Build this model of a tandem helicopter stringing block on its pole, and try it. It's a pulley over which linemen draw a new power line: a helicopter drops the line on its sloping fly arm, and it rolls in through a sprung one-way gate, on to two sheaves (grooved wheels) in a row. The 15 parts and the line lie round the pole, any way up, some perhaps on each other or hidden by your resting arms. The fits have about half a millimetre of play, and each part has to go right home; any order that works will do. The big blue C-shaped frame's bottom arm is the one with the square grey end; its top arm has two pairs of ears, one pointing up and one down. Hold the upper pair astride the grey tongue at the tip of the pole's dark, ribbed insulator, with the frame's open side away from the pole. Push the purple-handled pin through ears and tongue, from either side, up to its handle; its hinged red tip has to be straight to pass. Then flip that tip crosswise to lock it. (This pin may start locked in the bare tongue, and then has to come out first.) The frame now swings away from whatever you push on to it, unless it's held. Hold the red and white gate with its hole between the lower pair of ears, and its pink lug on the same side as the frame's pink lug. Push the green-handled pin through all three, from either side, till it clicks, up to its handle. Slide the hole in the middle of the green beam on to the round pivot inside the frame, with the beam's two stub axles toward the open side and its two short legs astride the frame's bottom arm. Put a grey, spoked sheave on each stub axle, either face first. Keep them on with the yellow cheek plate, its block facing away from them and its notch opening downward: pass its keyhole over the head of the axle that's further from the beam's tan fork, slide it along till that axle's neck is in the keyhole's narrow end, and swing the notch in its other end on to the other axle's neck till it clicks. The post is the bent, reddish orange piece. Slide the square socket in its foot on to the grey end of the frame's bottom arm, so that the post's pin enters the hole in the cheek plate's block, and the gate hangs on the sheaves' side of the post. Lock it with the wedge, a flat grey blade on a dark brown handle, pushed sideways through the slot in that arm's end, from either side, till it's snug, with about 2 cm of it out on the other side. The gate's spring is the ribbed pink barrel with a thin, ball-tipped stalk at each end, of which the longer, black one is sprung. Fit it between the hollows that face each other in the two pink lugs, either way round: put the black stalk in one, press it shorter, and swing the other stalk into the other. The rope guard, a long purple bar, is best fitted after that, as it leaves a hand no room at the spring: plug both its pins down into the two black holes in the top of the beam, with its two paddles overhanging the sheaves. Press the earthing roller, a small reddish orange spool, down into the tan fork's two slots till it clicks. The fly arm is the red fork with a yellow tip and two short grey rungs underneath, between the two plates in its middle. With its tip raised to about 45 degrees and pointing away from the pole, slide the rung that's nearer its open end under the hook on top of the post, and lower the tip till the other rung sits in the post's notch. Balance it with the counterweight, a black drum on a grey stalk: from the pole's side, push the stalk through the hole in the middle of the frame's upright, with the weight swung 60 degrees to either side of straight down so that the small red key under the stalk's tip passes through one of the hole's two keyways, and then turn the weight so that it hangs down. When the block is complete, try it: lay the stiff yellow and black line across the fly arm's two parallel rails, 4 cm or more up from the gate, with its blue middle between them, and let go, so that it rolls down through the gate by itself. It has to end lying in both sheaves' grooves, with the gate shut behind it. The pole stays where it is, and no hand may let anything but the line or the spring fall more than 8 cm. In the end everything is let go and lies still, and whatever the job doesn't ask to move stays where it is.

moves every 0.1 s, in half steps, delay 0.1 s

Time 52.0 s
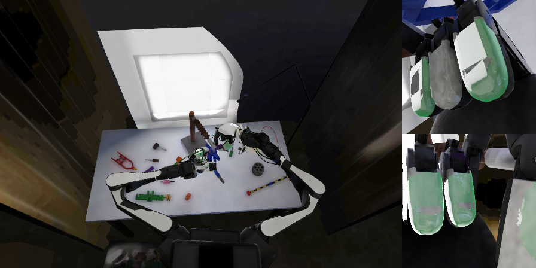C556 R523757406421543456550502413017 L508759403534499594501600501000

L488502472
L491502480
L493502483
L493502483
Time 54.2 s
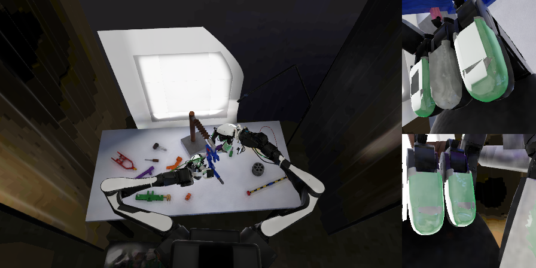C556 R521757405421542454551502414036 L505759395534499594502600501000

R503500503
hold
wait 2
R522484500
R542468502
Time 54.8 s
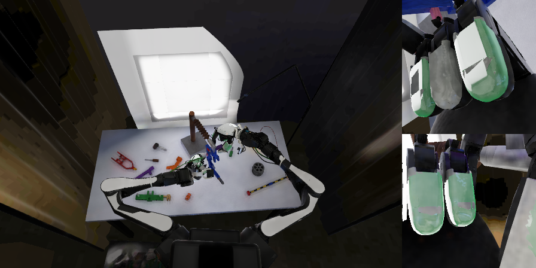C556 R522757405422542454551502414036 L505759395534499594502600501000

R558476523505506496500
R564492545513512490500
R545500535510510492500
R532518534511508489500
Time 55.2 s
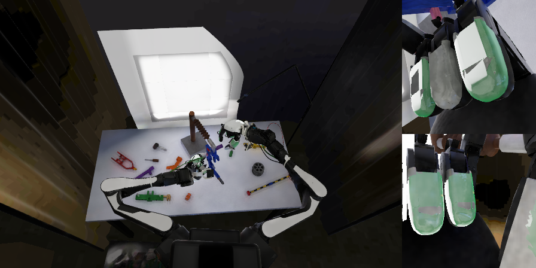C556 R532754410422548459548503412036 L505759395534499594502600501000

R527538543515506483500
R524544546516506482500
R527550543516506480500
R529552544517504478500
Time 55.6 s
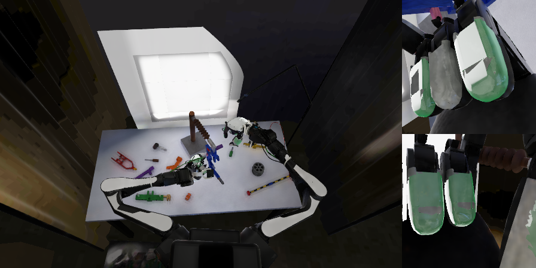C556 R538759418426560469544508411036 L505759395534499594502600501000

R527546539515504479500
R526546537515502479500
R530548540519500477500
R524540531514500481500
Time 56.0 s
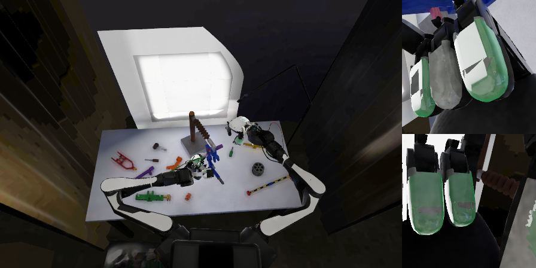C556 R545767427435574479543513411036 L505759395534499594502600501000

R526542530515498479500
R531546537521496474500
R521536524514498481500
R521538519514496481500
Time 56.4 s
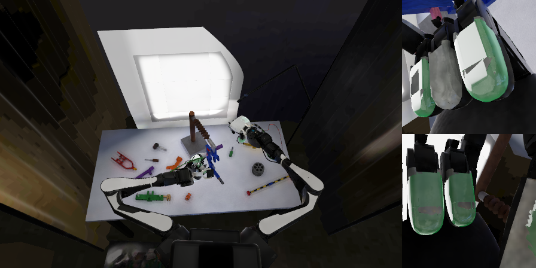C556 R551774434448585490546518413036 L505759395534499594502600501000

R527540528520492474500
R530546531522488469500
R531550526520488470500
R524548520518486471500
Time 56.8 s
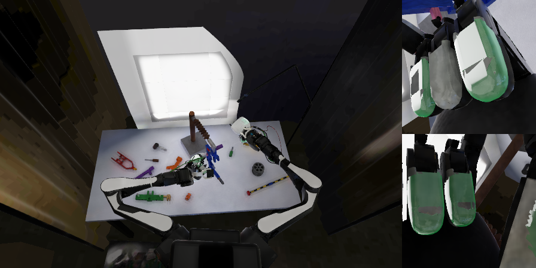C556 R557780440464593500554521418036 L505759395534499594502600501000

R520548517518484471500
R516548513518482471500
R512548508518480471500
R507550501515478474500
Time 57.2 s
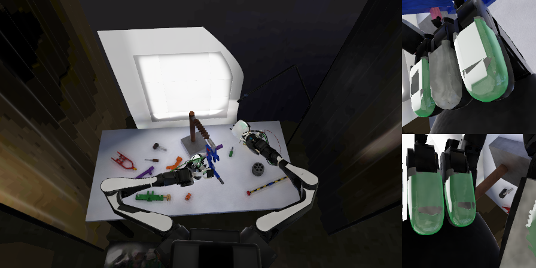C556 R562787444484598512566520428036 L505759395534499594502600501000

R506550500513476473500
R505550496513474473500
R501550493513472473500
R496552486510472476500
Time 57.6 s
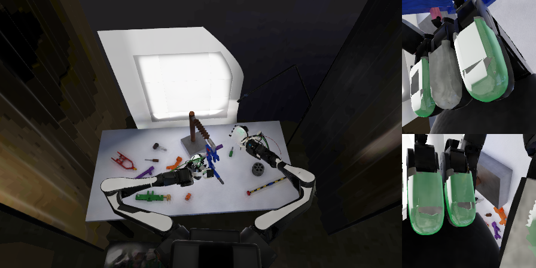C556 R564794445499598522580514442036 L505759395534499594502600501000

R497550482507474480500
R496540484505480485500
R496532486502484490500
R496526486501488493500
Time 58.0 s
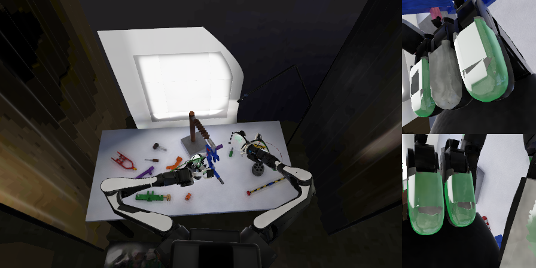C556 R564800443508596529589506456036 L505759395534499594502600501000

R495524489501488493500
R495522489501488493500
R495520489501490493500
R495520489501490493500
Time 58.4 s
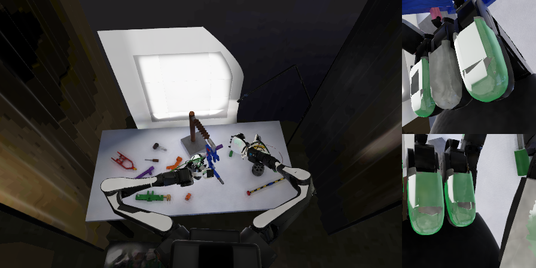C556 R564804442511594531593502462036 L505759395534499594502600501000

R494516492500492496500
R495512493
R495506498
R495504498
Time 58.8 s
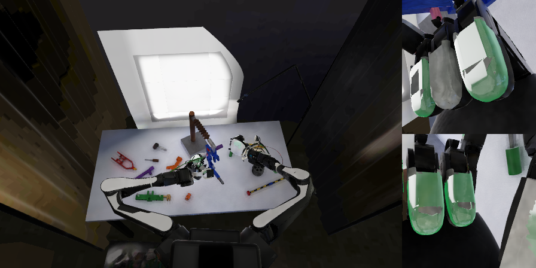C556 R564806441512594532594500466036 L505759395534499594502600501000

R495502498
R495502498
R495502498
hold
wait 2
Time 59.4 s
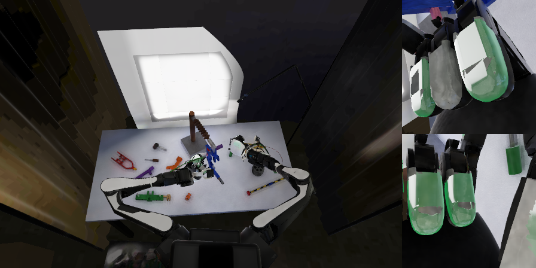C556 R564806441512594532594500466036 L505759395534499594502600501000

hold
R479512485
R455526471500496500500
R447534462498494501500
R441540458496494502500
R440544456
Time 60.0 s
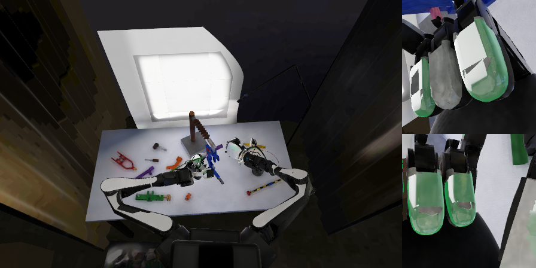C556 R557809437512593535595500468036 L505759395534499594502600501000

R451538462
R461546473496496500500
R470552486
R483552496
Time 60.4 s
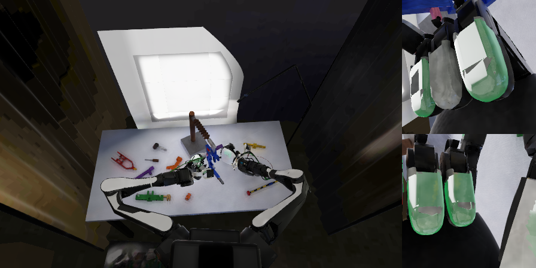C556 R550815432511593534595500469036 L505759395534499594502600501000

R490546502
R494530502498500501488
R496518502498500501488
R496512500500498500486
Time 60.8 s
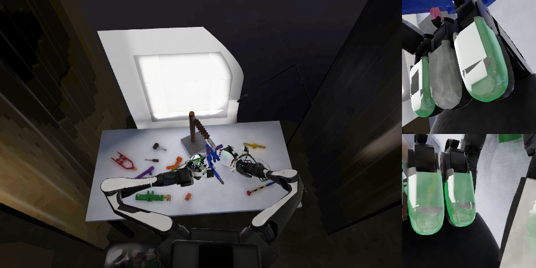C556 R549822433511594533595499469034 L505759395534499594502600501000

R498508501500500500490
R500506500500500500484
R500504500500500500487
R500504500500500500485
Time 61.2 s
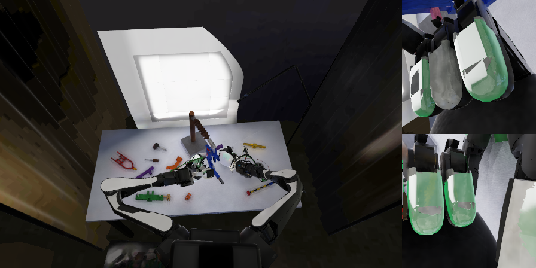C556 R548824432511594533595500469017 L505759395534499594502600501000

R501502502500500500487
R500502500499500498487
R502502499499500498487
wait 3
R500484500
R501466502
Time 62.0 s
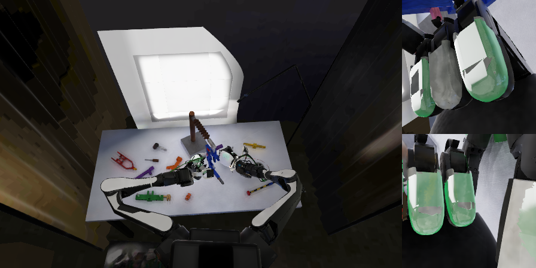C556 R548824433511594533595499469017 L505759395534499594502600501000

R501454502
R505448507
R505460507
R506478508
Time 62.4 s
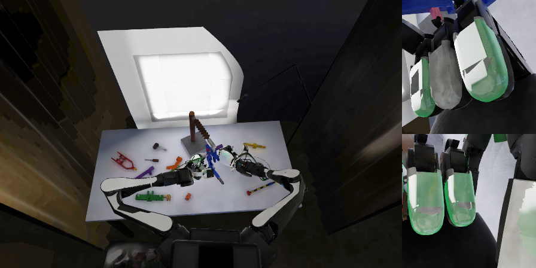C556 R548819432512594531595498470017 L505759395534499594502600501000

R504490505
R502494504
R501494502
R501494502
hold
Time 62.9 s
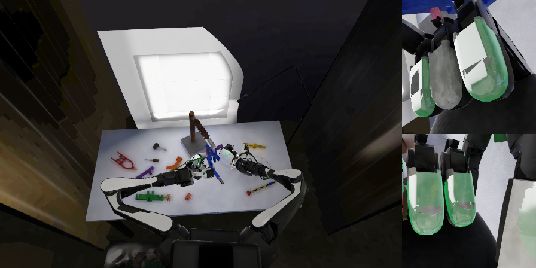C556 R549817432512594532595498469017 L505759395534499594502600501000

hold
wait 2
R497484499499502503490 L481516517487492501514
R497468497498502505490 L462532533477484501506
R499468498 L461526536483484501500
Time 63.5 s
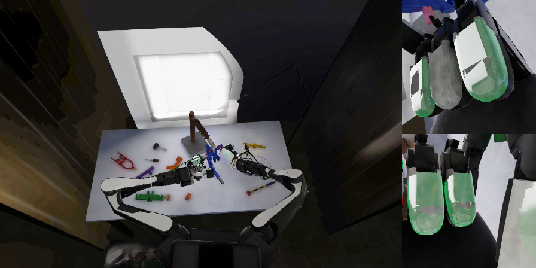C556 R548815432511594531595499469017 L504762395532505594501600494001

R502480495491508515490 L460524539482480499505
R503494486480514526490 L455536536474478496505
R502496490488508518490 L469524528484484498500
R502496490489508515490 L465524530483482496506
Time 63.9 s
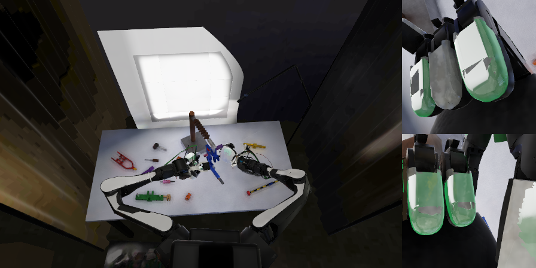C556 R547813430501597523593508464017 L496768401520518596504598480002

R501502482481512523490 L456534529474480496506
R497502477478512529490 L449540533470476495506
R498500479478512529490 L446538536472472495506
R500498480478512529490 L452538529471474493508
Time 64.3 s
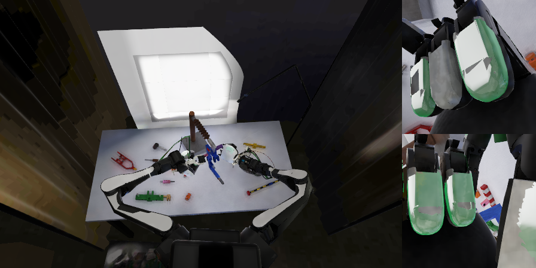C556 R546813426484598510587518455017 L488774406508535593512593465002

R500496480478514529490 L454538526471476493507
R500494480477514527490 L456538525470476491509
R500492480477512527490 L457536522470476491508
R499490481479512526490 L461534521470474491510
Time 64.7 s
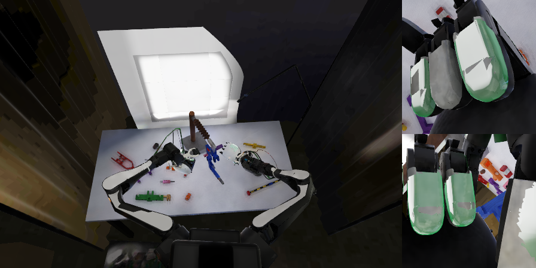C556 R544812422464593495578527443017 L480782410497554584525582449007

R499488483477512527490 L465534519470476491508
R499488481477512527490 L470534517470476491510
R501486482479512526490 L472534516470476491509
R500484480475512528490 L478532514471476488511
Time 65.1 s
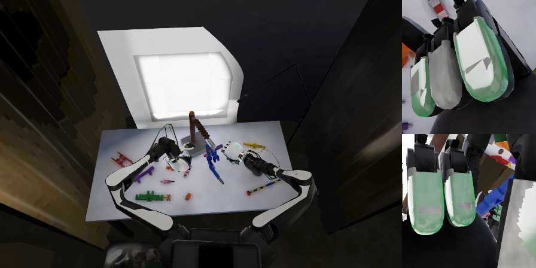C556 R542809418445582483566531432017 L474788412488571570540568438012

R501484482475510528490 L479532513471476488509
R505482485477510527490 L486532513471478488512
R505482487477512527490 L488532514469478489510
R508480488476512525490 L496534510469476489513
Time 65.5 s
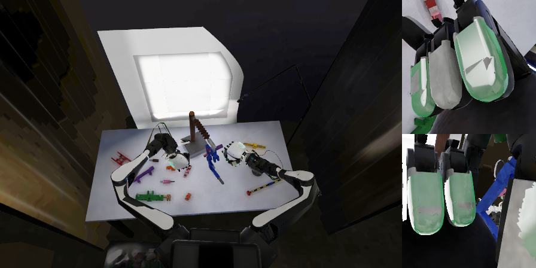C556 R540806413427563474555530422017 L471794413486585551555550433020

R507480486476510525490 L498534512471476488511
R506478484476510525490 L505534511471476488510
R507478486476510525490 L509536511471476488508
R506478484474510526490 L515536511473476487507
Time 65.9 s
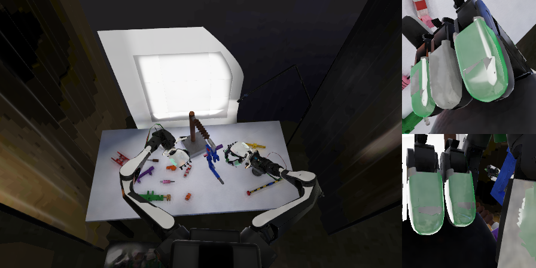C556 R540801409415542469543525413017 L471800415488595530570530435027

R506478484474510526490 L520538511473476487505
R509480485474508526490 L523536514476474489505
R507480486474508526490 L527536517477472488500
R509482485473508524490 L532534519481470486500
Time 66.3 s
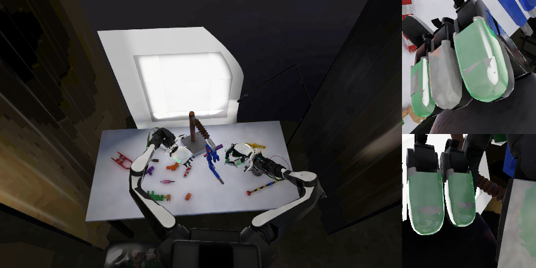C556 R539795406407517468534515407017 L475806417493599511583511445029

R508480484473506524490 L533532521483468485500
R509480485474506526490 L519522514490482491500
R512482486474506526490 L507512506497494499500
R512484486471506525490 L501504502
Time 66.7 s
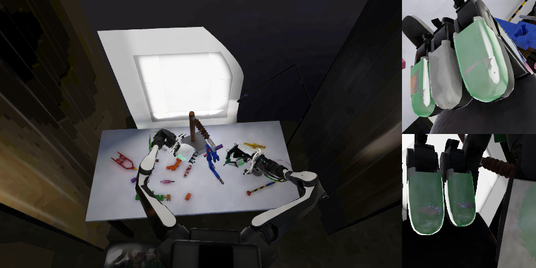C556 R540790403405491471528502404017 L480810420501600500591500459030

R511486485471506523490
R511486485471506525490
R509486485471506525490
R511490485471504525490
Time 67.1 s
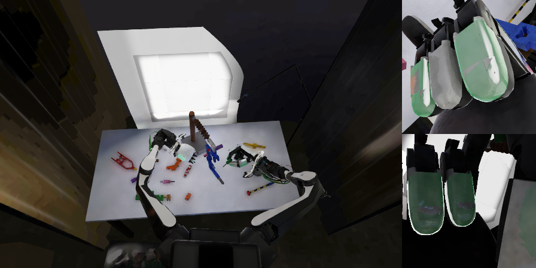C556 R541785400408467480526487404017 L480811420500600500591500459030

R513490484471504525490
R513492484471504525490
R513494484470504526490
R515496485470502526490
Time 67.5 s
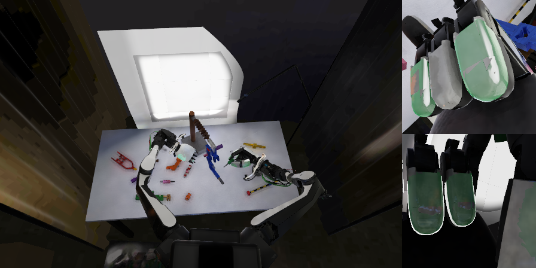C556 R543781398416447491527473407017 L480811420500600500591500459030

R515498485471502523490
R517502484471504523490
R517502484470504526490
R517504484471502523490
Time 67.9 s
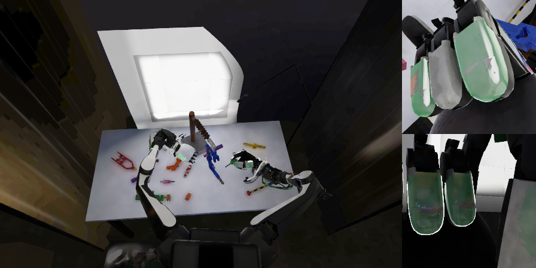C556 R546778396428431506531460414017 L480811420500600500591500459030

R513506484475502519490
R512506488480502515490
R513504490482502514490
R513504490482502514490
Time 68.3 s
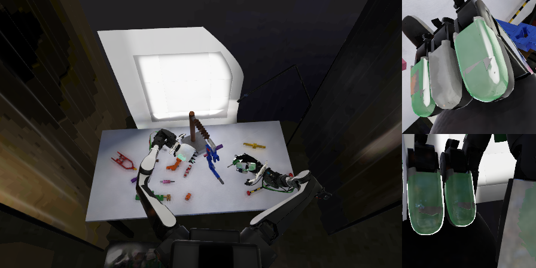C556 R549778394438424519535451420017 L480811420500600500591500459030

R513504490482502514490
R511506491486502513490
R504506494492502506490
R500506496
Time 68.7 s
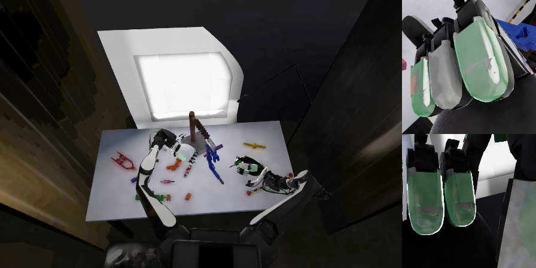C556 R551777393445421528539447425017 L480811420500600500591500459030

R499504498
hold
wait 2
L505510472
L509520444
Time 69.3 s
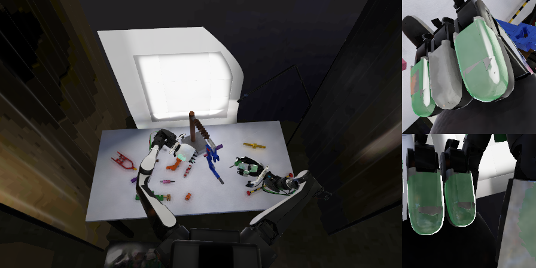C556 R551778392446421529539446425017 L480811420500600501592500460030

L506516443
L501526450
L502538454
L495530467
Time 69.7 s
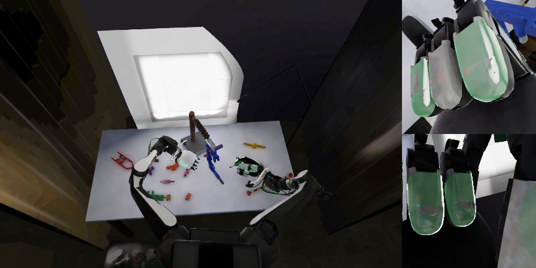C556 R551778392446421529539446425017 L482816411501600501591500460030

L499530481
L501534497
L499528503500496500491
L499518498498498501491
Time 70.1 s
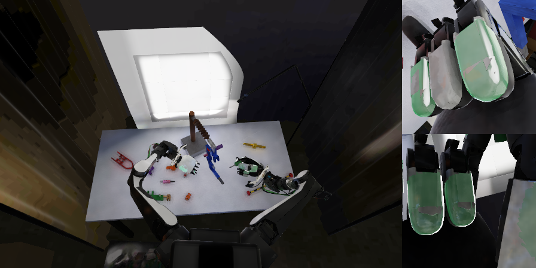C556 R551778392446421529539446425017 L482822407501600500591500459030

L502506499499500498488
L500506500500500500490
L499506498500500500485
L500506500500500500488
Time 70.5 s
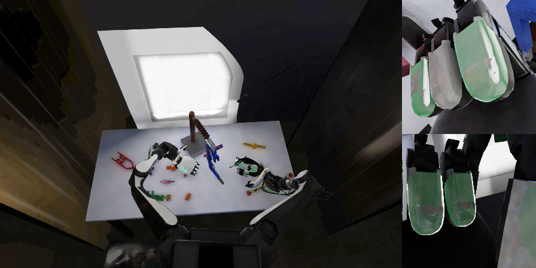C556 R551778392446421529539446425017 L482824407501600500592499460017

L500504500500500500488
L500502500500500500489
L500502500500500500489
hold
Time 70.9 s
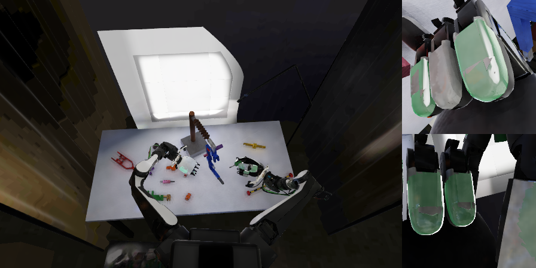C556 R551778392446421529539446425017 L482824407501600500592499460014

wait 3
L500484500
L498468501
L498458501
L497450503
L499466503
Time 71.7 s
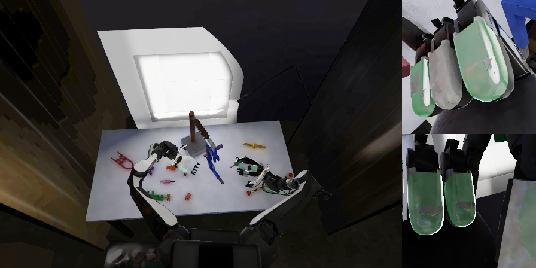C556 R551778392446421529539446425017 L482820407500600500592500460014

L498482501
L497492499
L498494501
L498494501
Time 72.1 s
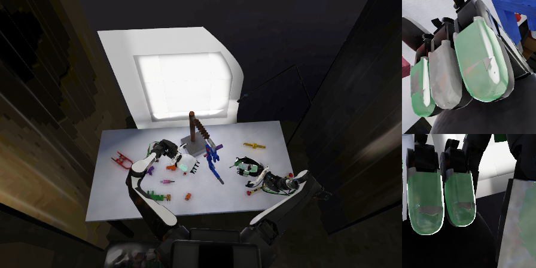C556 R551778392446421529539446425017 L482817407500600500592500460014

L498494501
L498494501
hold
hold
hold
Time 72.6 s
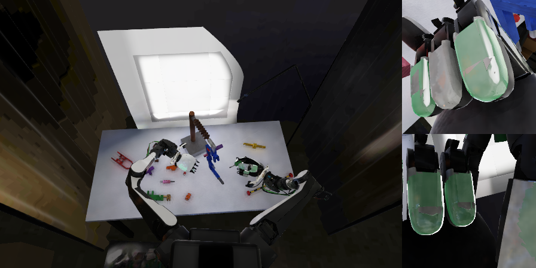C556 R551778392446421529539446425017 L481817407500600500592500460014

hold
L500482500503502501490
L498464501503502503490
L495468504516512508490
L492482506527522513490
L493490499530526514490
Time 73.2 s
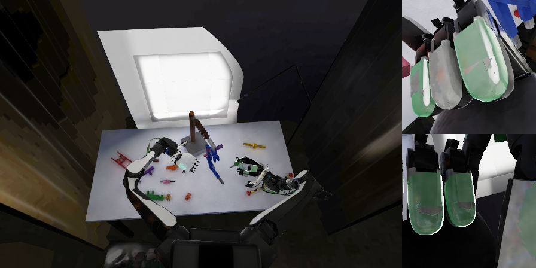C556 R551778392446421529539446425017 L480812408496600507589507455014

L497490497527526513490
L498490496527526513490
L501492497529528512490
L502492495529528512490
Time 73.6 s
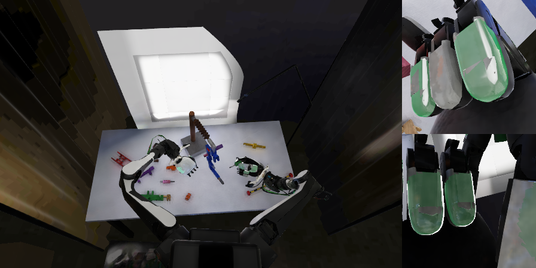C556 R551778392446421529539446425017 L479811408489595528577526442014

L502492495527528513490
L506490493526530511490
L508490492525530509490
L511490491525530509490
